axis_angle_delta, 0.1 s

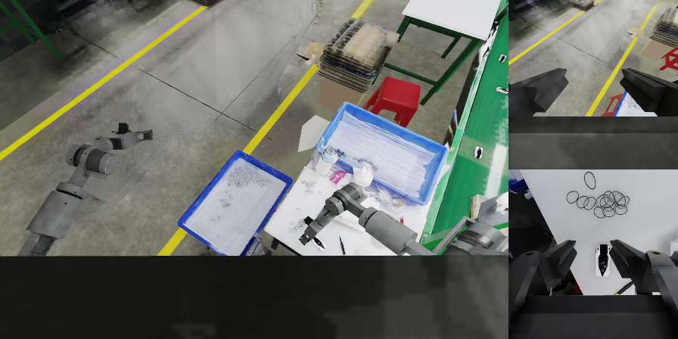R 345 -232 47, -2 2 -100, 64 -77 -3, 50. L 695 455 301, 73 -4 -68, -2 -100 3, 74. Base. Camera 107 1 1079, 47 0 -88, 0 -100 0

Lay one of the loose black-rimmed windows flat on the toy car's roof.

right position: 4.0 4.5 0.4; rotation: 0.69 0.14 0.71 0.3; gripper: 5.2
left position: 0.0 0.0 0.0; rotation: -0.16 -0.88 0.45 0.1
